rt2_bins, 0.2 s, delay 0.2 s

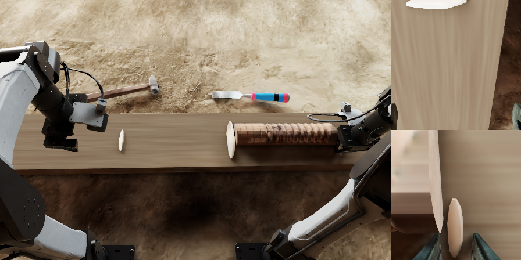R 287 -477 381, -1 0 -100, 1 -100 0, 27. L 298 282 468, 1 -2 -100, -100 -1 -1, 96. Camera 2 1 1015, 48 -4 -88, -2 -100 4

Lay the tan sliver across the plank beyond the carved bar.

0 123 128 155 131 131 128 183 128 128 128 128 128 128 6
